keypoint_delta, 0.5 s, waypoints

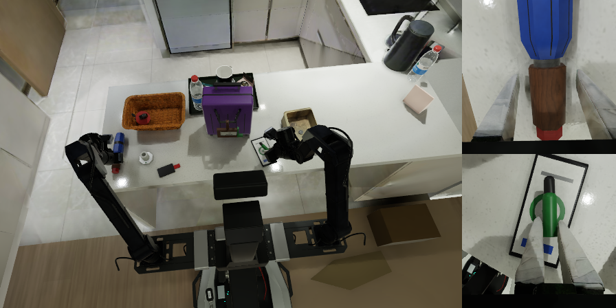R 147 1021 541, -36 79 49, 80 -1 60, 14. L -544 1038 509, -3 92 39, 100 0 8, 57. Camera 1065, -2 89 46, 100 2 0

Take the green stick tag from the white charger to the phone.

R500500500512500509489500492 L500500501444500496557500505
